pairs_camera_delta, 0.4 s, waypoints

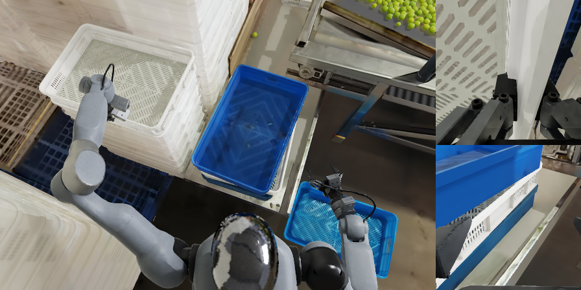R 445 94 1268, -21 -74 64, 97 -25 2, 98. L -445 -111 1229, -18 26 95, -30 90 -30, 13. Camera 1534, -8 -38 -92

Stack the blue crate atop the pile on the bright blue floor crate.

R: position x=-24 y=-37 z=+6 rotation rx=+0.8 ry=+0.3 rz=-17.0 grip=-55 | L: position x=+1 y=+2 z=+0 rotation rx=+0.1 ry=-0.3 rz=+0.0 grip=+32
